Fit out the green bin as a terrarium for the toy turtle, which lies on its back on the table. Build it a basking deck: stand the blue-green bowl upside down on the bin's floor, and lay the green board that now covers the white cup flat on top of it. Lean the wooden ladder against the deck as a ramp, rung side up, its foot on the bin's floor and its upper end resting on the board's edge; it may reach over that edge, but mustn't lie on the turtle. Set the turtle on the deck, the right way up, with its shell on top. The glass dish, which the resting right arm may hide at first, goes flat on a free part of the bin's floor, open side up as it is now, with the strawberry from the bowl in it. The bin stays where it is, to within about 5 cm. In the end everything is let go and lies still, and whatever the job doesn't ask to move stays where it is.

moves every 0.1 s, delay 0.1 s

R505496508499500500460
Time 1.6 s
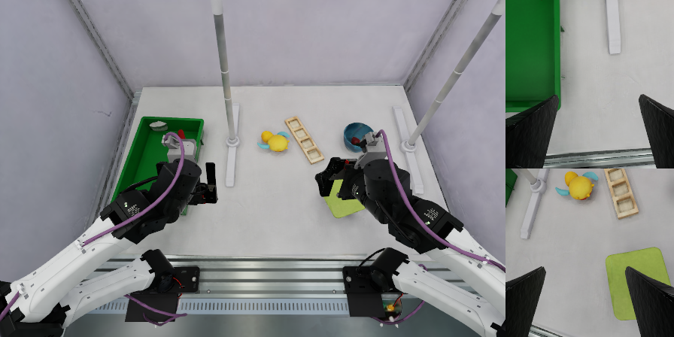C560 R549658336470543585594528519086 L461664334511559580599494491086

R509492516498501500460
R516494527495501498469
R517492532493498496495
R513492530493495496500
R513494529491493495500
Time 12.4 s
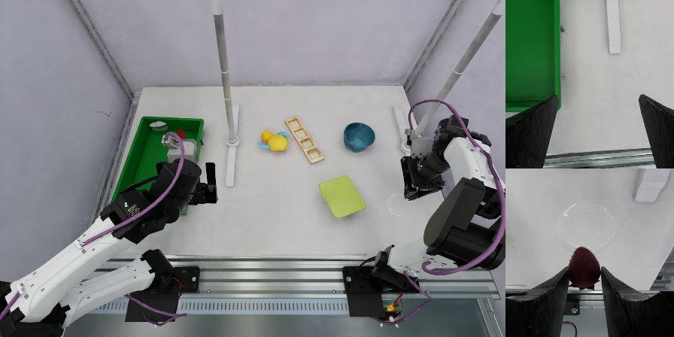C560 R614692335501599513600499501033 L460664334511559580599494491086

R501507501
R500507500
R500507500
R500508500
R499509500501500501500
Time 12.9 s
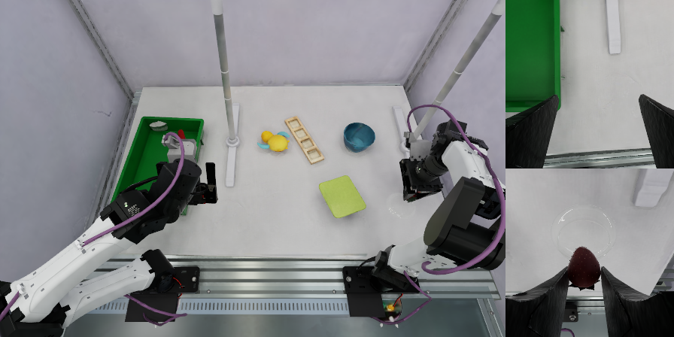C560 R614695336501599515600498502033 L460664334511559580599494491086

R499507500
R499504500
R500502500
hold
R499501498
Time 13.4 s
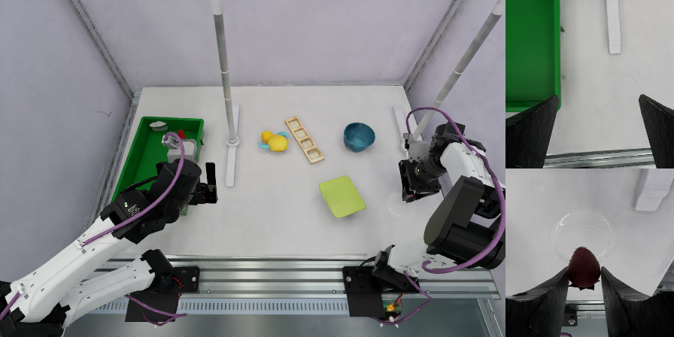C560 R614697336502599515600498502033 L460664334511559580599494491086

R499501498
R499501498
hold
hold
hold
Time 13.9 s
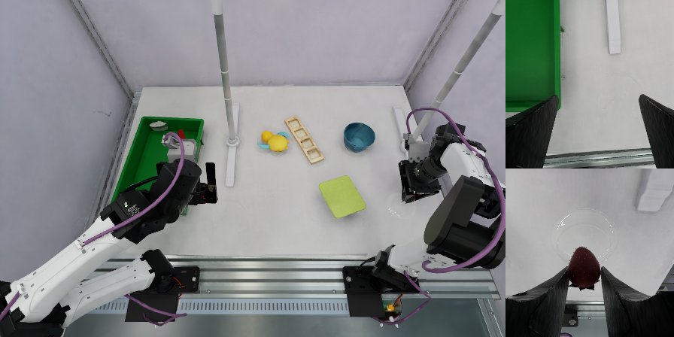C560 R614697336500599515600499502033 L460664334511559580599494491086

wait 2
R499507499500500500490
R499515498
R499522498
R500525500
R502521504
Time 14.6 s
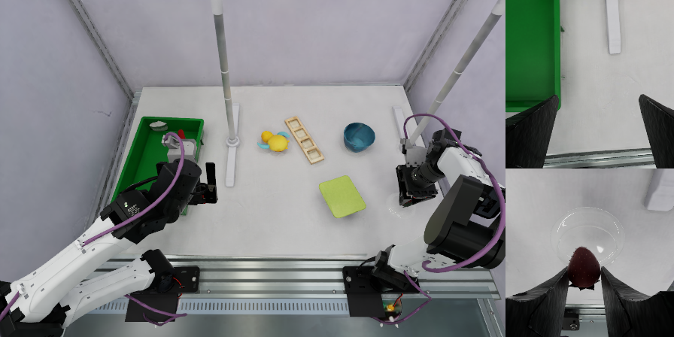C560 R613702334499599514600500502033 L460664334511559580599494491086

R503518505
R504509507
R503505506
R502501505
R501501503
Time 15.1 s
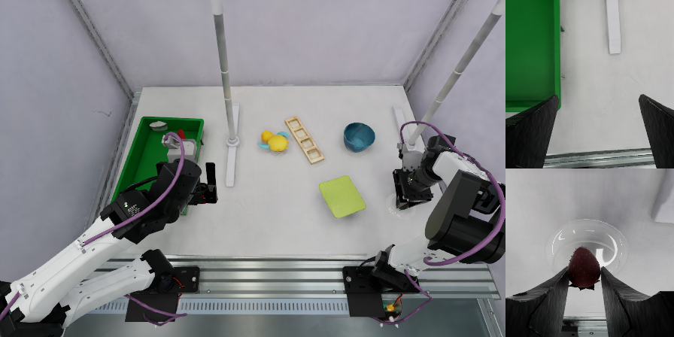C560 R614707334500599515600500502033 L460664334511559580599494491086

R501501501500500500514
hold
R500501501499500500508
R500500501
R503485506503500498500
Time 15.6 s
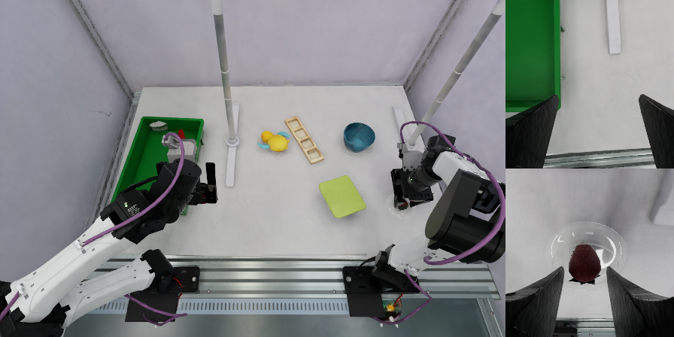C560 R614707334500599515600500502044 L460664334511559580599494491086

R507469512506501497500
R506455511507501496500
R505443508508500496500
R500440492510501498500
R496442476511501500500
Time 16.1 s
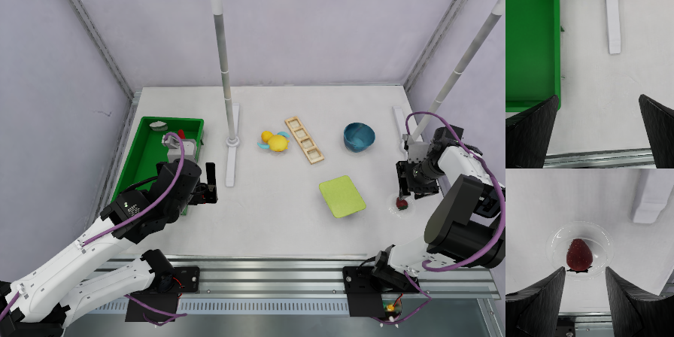C560 R615698338503598521600497502043 L460664334511559580599494491086

R493463471509501502500
R491482476506500503500
R489501483502499504500
R489512488499498505540
R493510494499499503540
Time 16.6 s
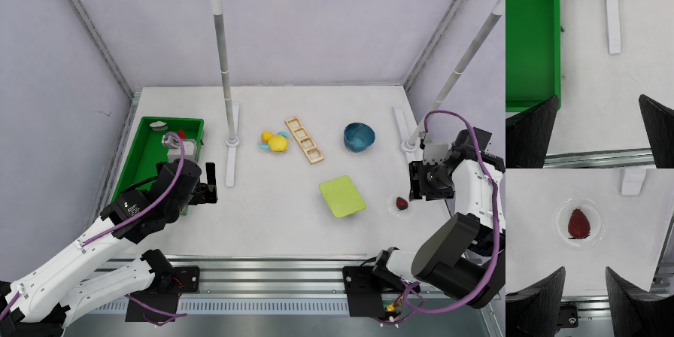C560 R615688331503595531600497498048 L460664334511559580599494491086

R496506500501499501531
R498505503501499500505
R499507504
R500506504
R499505504
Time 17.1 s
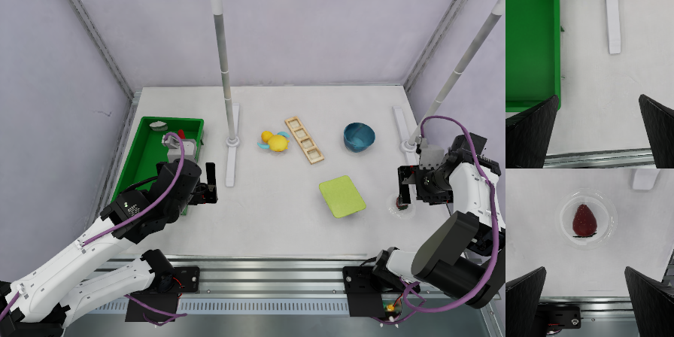C560 R614692330501595530600499499085 L460664334511559580599494491086

R499502503
R499501503
R499501502
R498501502
R498501502
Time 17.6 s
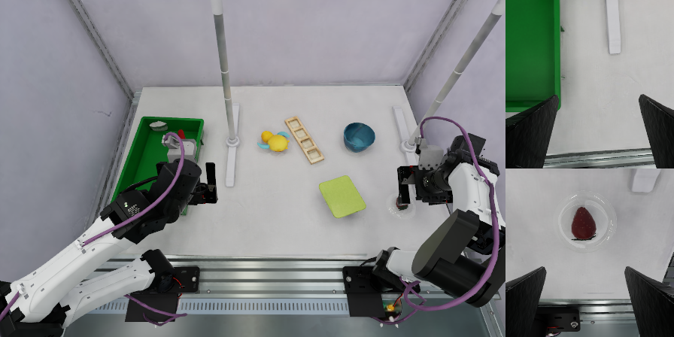C560 R614692330501595530600499499085 L460664334511559580599494491086

R498500502
R498500501
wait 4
R500504503
R500509507
R500520511
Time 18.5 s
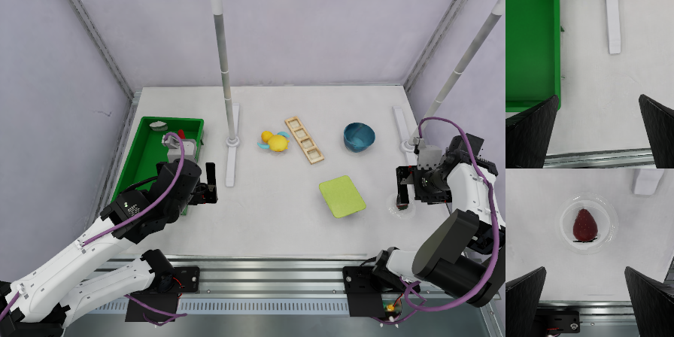C560 R614693331501595531600499500085 L460664334511559580599494491086

R501529514
R502532515
R504529516
R506521515503502499500
R507516513503502498500
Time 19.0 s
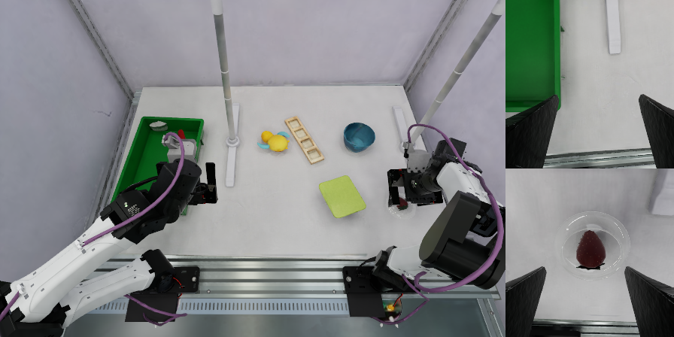C560 R612704334498596528600501501085 L460664334511559580599494491086

R506509509503502498500
R504504506502502498500
R503501504
R503500502
R503500501
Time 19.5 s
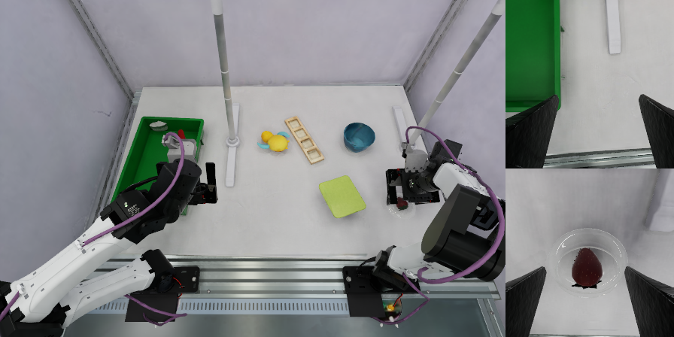C560 R613707337500595531600500501085 L460664334511559580599494491086

R503500500
R502500500
R502500500
R502501500499501500460
R502501499499501499460
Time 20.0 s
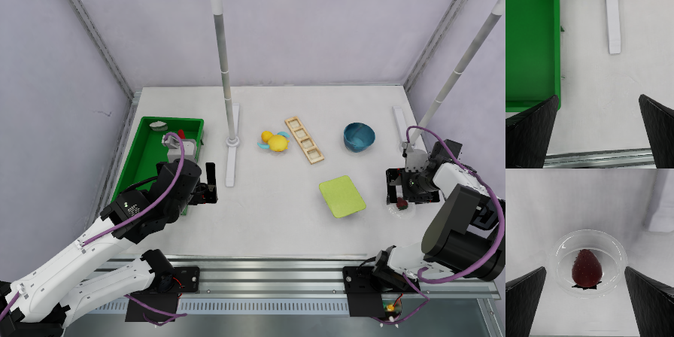C560 R613707337500595531600500500079 L460664334511559580599494491086

R502500500499500499460
R501501498499500500460
R500501498499500500460
R500500499499500500460
R503487504503500499490
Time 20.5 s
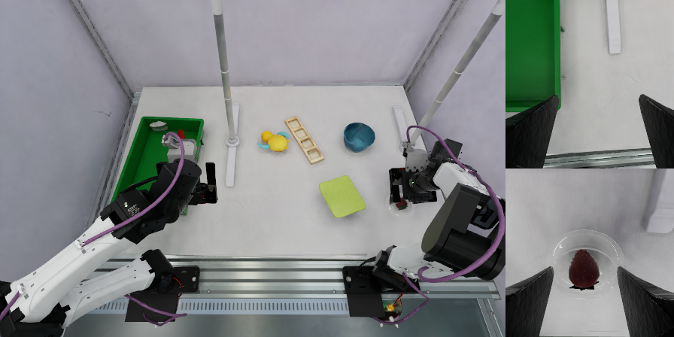C560 R614707337500595531600500499068 L460664334511559580599494491086

R506473509506500497490
R504461509506500497490
R504449508507500496490
R490442506506500497490
R474442502504500499490
R460452500
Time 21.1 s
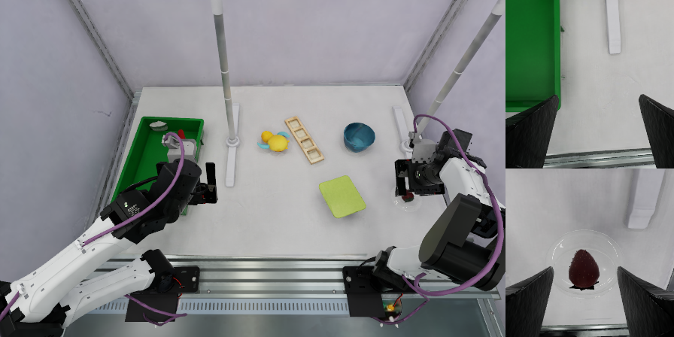C560 R614695340504593536600496499068 L460664334511559580599494491086

R456461498500500502490
R457468496500502503490
R471476495500504502490
R471476497501505502490
R468475500502505501490
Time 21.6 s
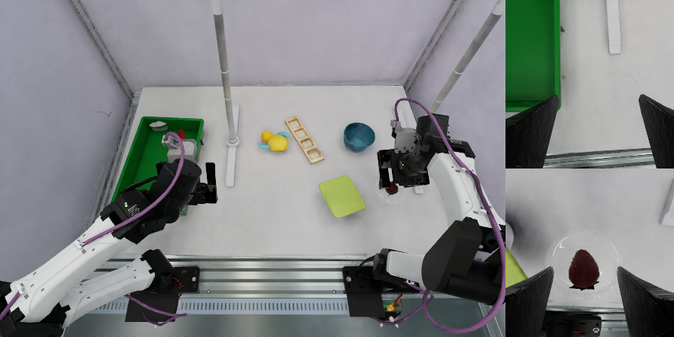C560 R598685341499594535600499504068 L460664334511559580599494491086

R460472503502503501490
R469475503503503501490
R471478502503505501490
R470482502501506500490
R460483503500504500490
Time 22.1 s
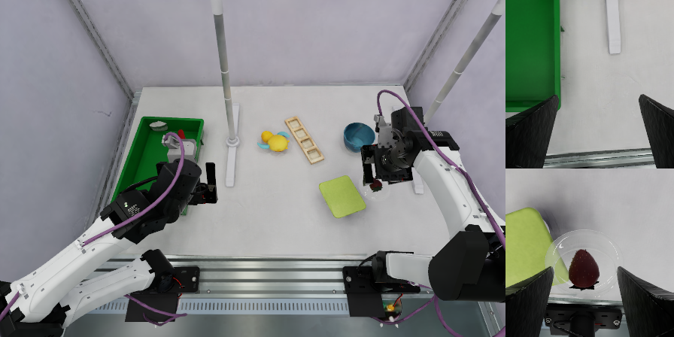C560 R584681341498594533600501504068 L460664334511559580599494491086

R469484504501503501490
R471487504500505501490
R471487503500506500490
R462484505501504500490
R469485504502504500490
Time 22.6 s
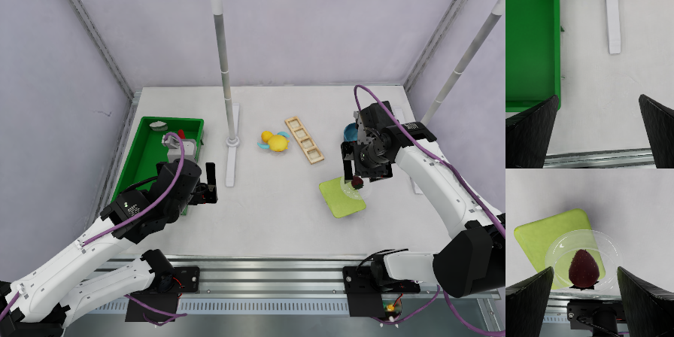C560 R570678342497595531600502504068 L460664334511559580599494491086

R470487504502505500490
R469489504502506500490
R461489506502504500490
R470490505502504500490
R471492506502504500490
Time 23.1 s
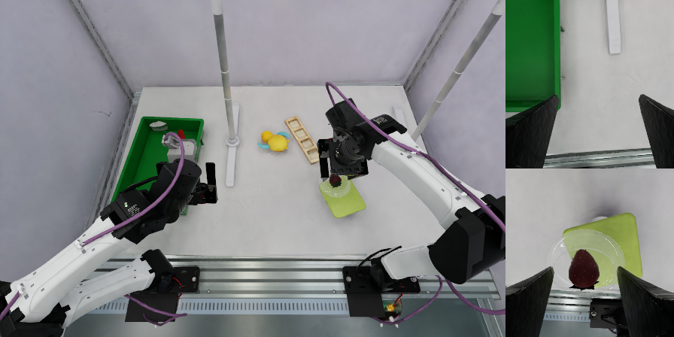C560 R554676344496595531600502505068 L460664334511559580599494491086

R470494506502505500490
R461495506502504500490
R469495505503503500490
R471500506503503500490
R472505507504504500490
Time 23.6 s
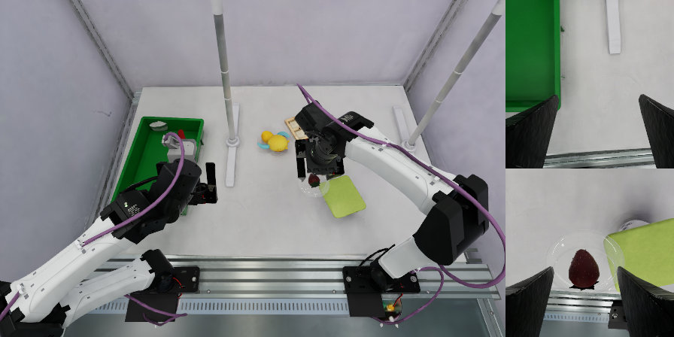C560 R541678344497596529600502505068 L460664334511559580599494491086

R464509510504503501490
R467520509504502501490
R473526510504503501490
R481530510504503501490
R488528507503503500490
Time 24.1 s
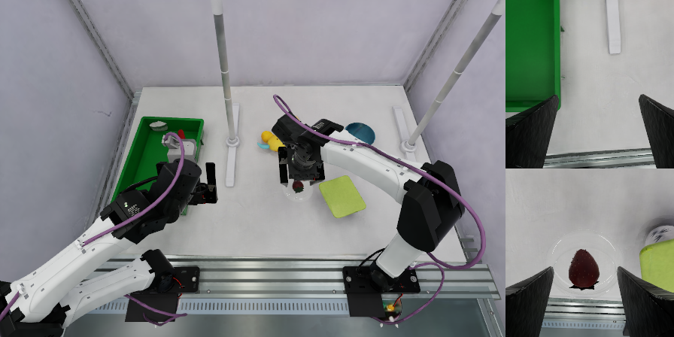C560 R530686344498596528600501504068 L460664334511559580599494491086

R493528505503502499490
R495523506504502500490
R496520507505501501490
R496518508505501501490
R496515507505501501490
